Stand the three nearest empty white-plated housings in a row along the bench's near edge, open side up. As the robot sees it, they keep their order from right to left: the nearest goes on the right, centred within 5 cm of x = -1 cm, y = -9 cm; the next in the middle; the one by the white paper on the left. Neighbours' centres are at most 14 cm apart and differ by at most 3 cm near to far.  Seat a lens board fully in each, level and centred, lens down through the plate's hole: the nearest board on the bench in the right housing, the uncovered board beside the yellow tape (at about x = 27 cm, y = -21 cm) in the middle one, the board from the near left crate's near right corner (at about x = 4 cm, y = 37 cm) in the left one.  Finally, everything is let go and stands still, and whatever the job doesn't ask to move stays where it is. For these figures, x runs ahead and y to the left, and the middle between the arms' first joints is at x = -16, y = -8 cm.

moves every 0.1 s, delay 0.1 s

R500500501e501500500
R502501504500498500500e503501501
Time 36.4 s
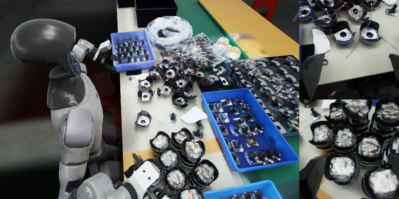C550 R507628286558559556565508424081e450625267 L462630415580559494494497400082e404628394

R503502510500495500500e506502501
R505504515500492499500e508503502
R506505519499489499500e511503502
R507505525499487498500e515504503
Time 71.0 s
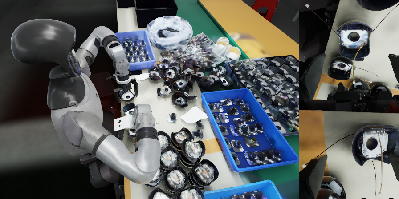C550 R485653334480597510483487598080e498601283 L476646373508598482587501549080e452587412

L502499500
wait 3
L502500499499499499500e499501501
L506499496496496498500e499502501
L512497491492492497500e498503501
L519493485487488496500e497504502
L528489482482483494500e497506502
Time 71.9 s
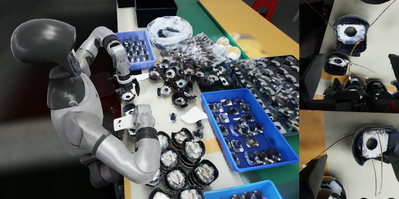C550 R485653334480597510483487598080e498601283 L479645372512597478585501553080e452587412

L537484483479477492500e496507503
L547478487476471489500e494508503
L556471495474466488500e494508503
L565466508473460486500e493509503
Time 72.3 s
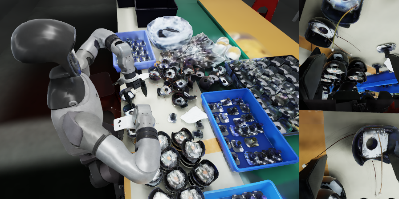C550 R485653334480597510483487598080e498601283 L492641367530588462567509574080e450590413

L570461525472453486500e493509503
L571460546472447486500e491510503
L566460569472441487500e491509503
L556464591472436489500e490509503
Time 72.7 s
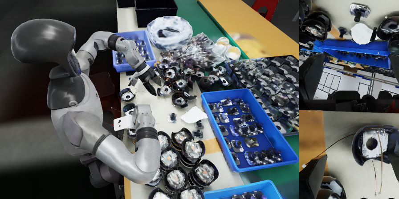C550 R485653334480597510483487598080e498601283 L514631377564569466520528594080e448594414

L539471611472431492500e489508503
L517481625472428494500e489508503
L492493632471427497500e488507502
L466504630470426499500e487506502
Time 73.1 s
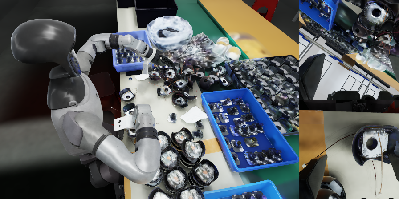C550 R485653334480597510483487598080e498601283 L526625414580560508452555568080e444597415

L443514620468427501500e488505502
L424522603466428502500e488505501
L413528582465431502500e488504501
L408530559465435501500e489503501
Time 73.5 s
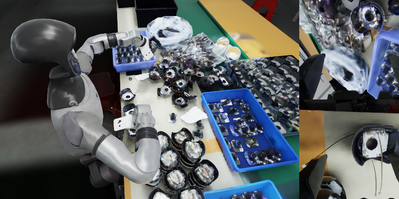C550 R485653334480597510483487598080e498601283 L506633454551574544422562486080e440600416

L408530537465439500500e489502501
L414527518465443498500e489501500
L426522503467448496500e490500500
L438518493470454495500e491500500
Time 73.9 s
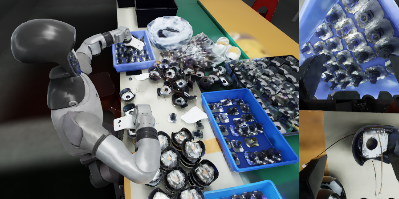C550 R485653334480597510483487598080e498601283 L475645466519592534458539418080e437601416

L449514488473460494500e492499500
L460509486477466494500e493499500
L470504487482473494500e494498500
L479502490487480495500e495498500
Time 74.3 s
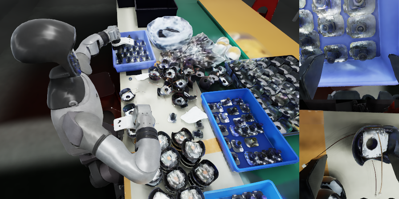C550 R485653334480597510483487598080e498601283 L459651462514599510503510401080e434602416

L487499494492487497500e497498500
L493498498496493499500e499498500
L494497501499497501500
L495498501
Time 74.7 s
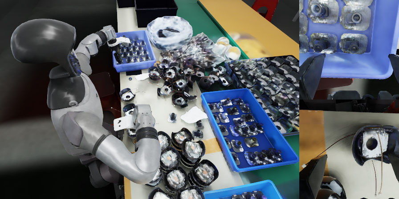C550 R485653334480597510483487598080e498601283 L455651460517598503518500402080e434602416

L495500501
L496499501
L495499502
L497499501
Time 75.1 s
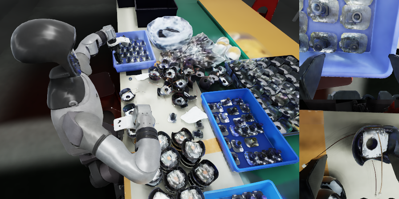C550 R485653334480597510483487598080e498601283 L455651460517599503518500402080e434601416

L498499501
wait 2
L499506500500499500492
L500512500500500500492
L501512500500500499484
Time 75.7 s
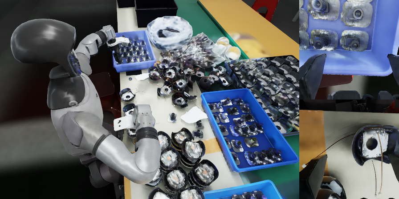C550 R485653334480597510483487598080e498601283 L454652460515599503519500402076e434602416

L503513499500500499484
L502515500500500499484
L503518499500500499484
L502514500500500499484
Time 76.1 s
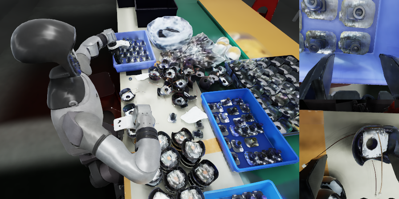C550 R485653334480597510483487598080e498601283 L454657460515599503519500402053e434604416

L502513500500500499484
L502515500500500499486
L502512500500500499492
L502509500
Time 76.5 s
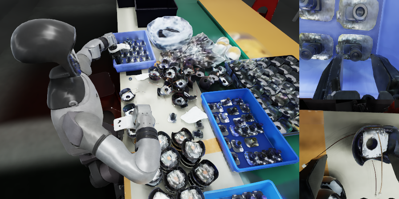C550 R485653334480597510483487598080e498601283 L454662459516599503519499402031e436607415

L502508500
L502508500
L501505500
L500503500500501501492
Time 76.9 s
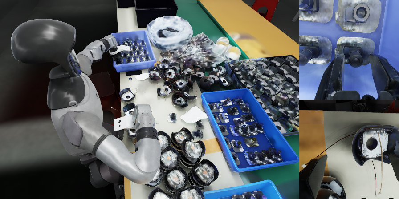C550 R485653334480597510483487598080e498601283 L455664460518598503520499402030e437608415

L500501500500501501492
L500501500500501501484
L500501499500501501485
L501501500500501500488
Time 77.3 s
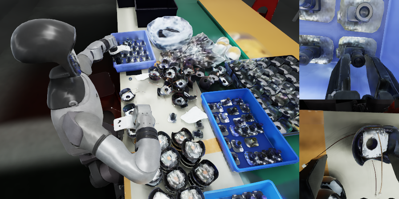C550 R485653334480597510483487598080e498601283 L454664460517598504519500402017e438608415

L500501499500500500489
L500501499500500500494
L500501499500500500494
L502495499499500500494
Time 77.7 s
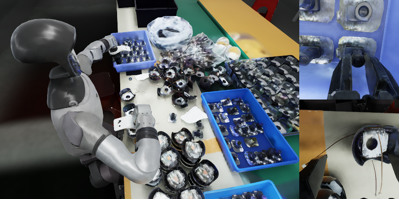C550 R485653334480597510483487598080e498601283 L454664460516599504518501402015e438608415

L503490499
L503485499
L502482501
L504481501
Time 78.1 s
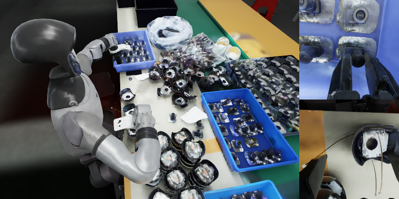C550 R485653334480597510483487598080e498601283 L455661460516599503519500402015e437607415

L504482500
L503481501
L503481501
L504481501
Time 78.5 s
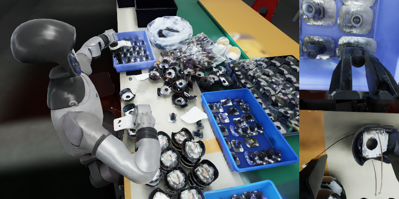C550 R485653334480597510483487598080e498601283 L457656459517599503519499402015e436604416

L502481501
L501484501
L501484501
L503483501
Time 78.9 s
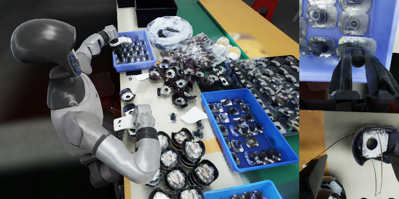C550 R485653334480597510483487598080e498601283 L458650459517599502519499402015e436601416

L503481501
L502482501
L501482501
L501484501
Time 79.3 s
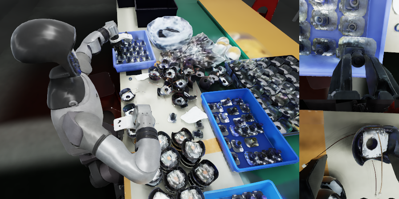C550 R485653334480597510483487598080e498601283 L460645459517598502519499402015e437599416

L499485501
L499486501
L499490502
L499495502
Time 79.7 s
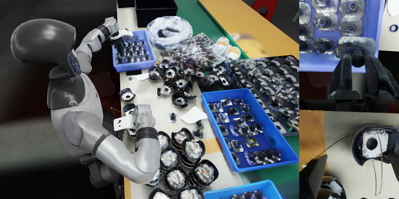C550 R485653334480597510483487598080e498601283 L460640459517599503518499402015e438597416

L498498502
hold
hold
hold
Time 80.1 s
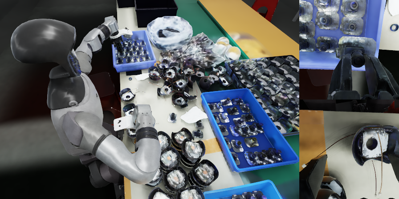C550 R485653334480597510483487598080e498601283 L460639459516599503519500402015e438597416

hold
hold
hold
L505501498500501498490e499501500
L519504491497507493490e500504500
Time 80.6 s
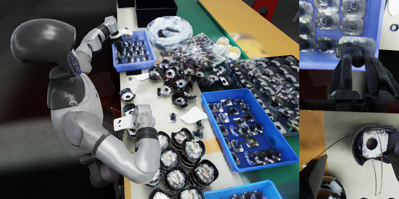C550 R485653334480597510483487598080e498601283 L460639459516599503519500402015e438597416

L538508479493515486490e501508500
L558508466489523477490e503512500
L571504452485528469490e502517500
L577493440483531460490e501520499
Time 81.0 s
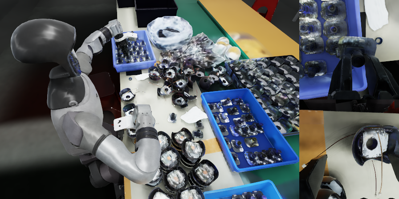C550 R485653334480597510483487598080e498601283 L473642452531594490499490401015e438600416

L575477434482531453490e498522498
L568458432481528447490e496524497
L557439437481524443490e495525496
L538426447481518441490e492525495
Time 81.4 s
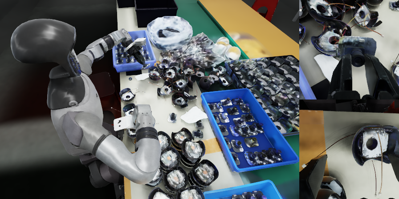C550 R485653334480597510483487598080e498601283 L496638430563563456458480411015e438608415

L520416461483513441490e490523494
L502415475484507444490e489521493
L489419488486503449490e489519493
L480430497489500457490e489516493
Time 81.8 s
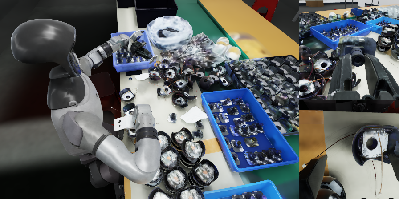C550 R485653334480597510483487598080e498601283 L503615417578506438438496422015e434616413

L478444502492498466490e491512495
L482462503494498477490e493508496
L489478501497499487490e496504498
L495489500498500494490
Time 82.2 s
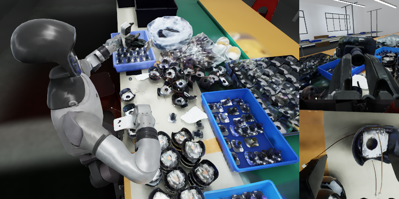C550 R485653334480597510483487598080e498601283 L497599417575473440440511420015e431620411

L497495499499500497490
L498496500
L498497500
L498497500
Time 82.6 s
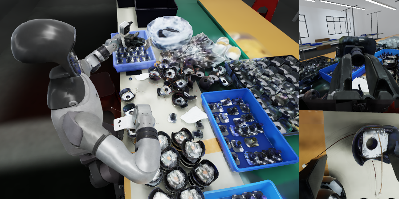C550 R485653334480597510483487598080e498601283 L497598417575472440441512420015e431621411

L498497500
L499498500
hold
hold
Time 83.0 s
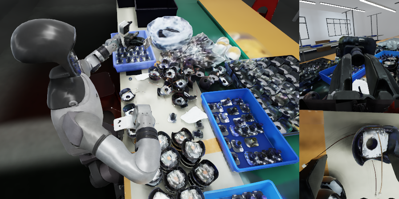C550 R485653334480597510483487598080e498601284 L496597417574470440441512420015e431621411

hold
R501498504502501500500e500500500
R505494515506505501500e501501503
R510486532512511503500e503502507
R515476550519517506500e506504512
R521463565526523509500e507504517
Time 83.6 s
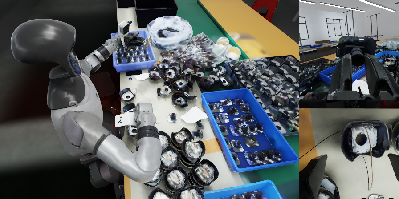C550 R487650340479596519490478597080e499601285 L496597417574470440441512420015e431621411

R528448576532527512500e508505521
R535432582536532517500e508505525
R542416581540535522500e508505528
R549403574543538529500e507504530
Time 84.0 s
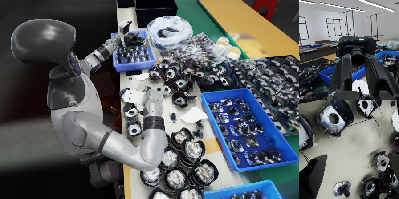C550 R496633366478577559525446580080e502603293 L496597417574470440441512420015e431621411

R555397562543539536500e505503532
R560398547542538543500e503502534
R563409532538536550500e501502535
R562428521533531557500e499501535
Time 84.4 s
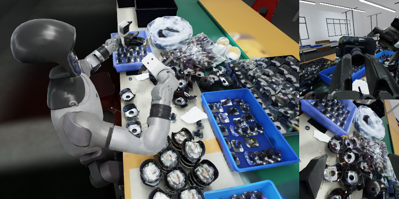C550 R513601388490531595577442527080e503605305 L496597417574470440441512420015e431621411

R554451515526525562500e496500535
R542476513519518566500e494500534
R523497516513509566500e492500533
R502512521507500565500e490499531
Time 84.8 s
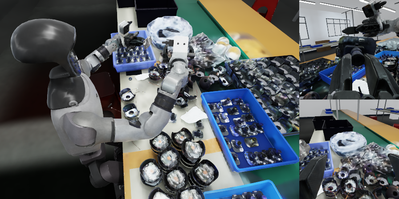C550 R531587394510502599599509490080e502606317 L496597417574470440441512420015e431621411

R481519525503491561500e489498529
R463520527500484556500e488498527
R450517526499480549500e488498524
R443511522499477542500e488499521
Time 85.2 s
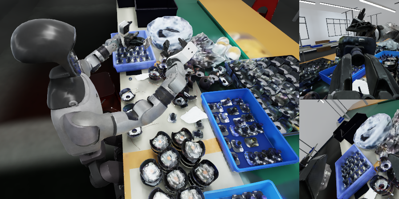C550 R524595403500504600568573497080e498606327 L496597417574470440441512420015e431621411

R443504517500477534500e489499517
R448499512500479526500e491498514
R458496508501484518500e493499510
R471494504501489511500e495499507
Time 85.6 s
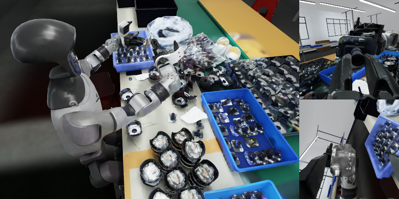C550 R507599409476501597532595507080e494606333 L496597417574470440441512420015e431621411

R484493502502494504500e497498504
R492495501501497501500
R494495501
R495496502
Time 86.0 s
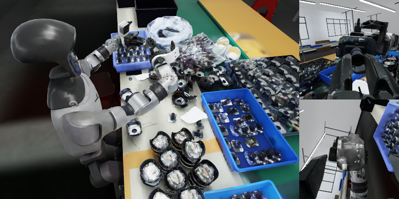C550 R503598410470497595523597510080e493606334 L496597417574470440441512420015e431621411

R495496502
R495496501
R497499501
R497498500
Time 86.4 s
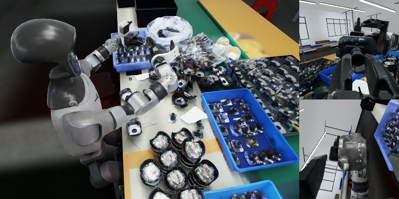C550 R502598410469497595524597510080e493606335 L496597417574470440441512420015e431621411

R498499500
R499498500
hold
hold
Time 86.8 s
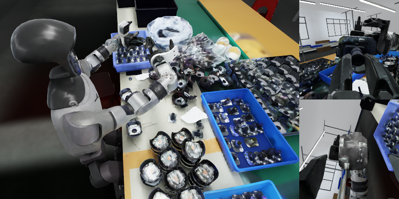C550 R502597410469498595525596510080e493606335 L496597417574470440441512420015e431621411

hold
hold
R499499502e501496501
R498498507500499501500e501490502
R497496513e501481505
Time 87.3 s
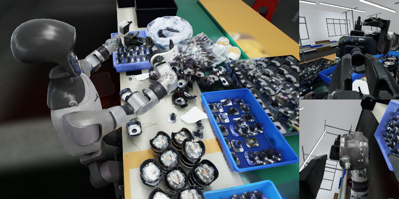C550 R501597410468497595524596511080e493605335 L496597417574470440441512420015e431621411

R498500516500500500500e500475506
R500504515500501499500e499475506
R502506511500502497500e498477505
R504506507499502497500e498485503
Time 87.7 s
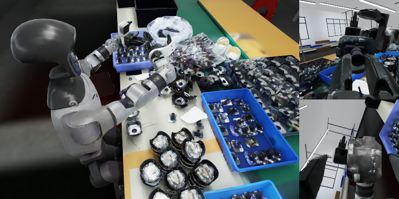C550 R499595415466495594524596514080e493597337 L496597417574470440441512420015e431621411

R504504503e499493501
R503501501
R503502500
R502501500
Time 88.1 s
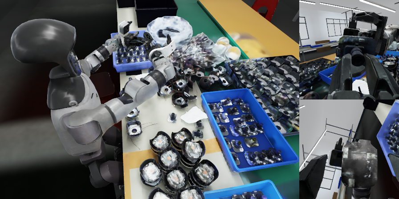C550 R499596416467496594526596513080e492593338 L496597417574470440441512420015e431621411

hold
Re500504499
Re501505499
Re501505499
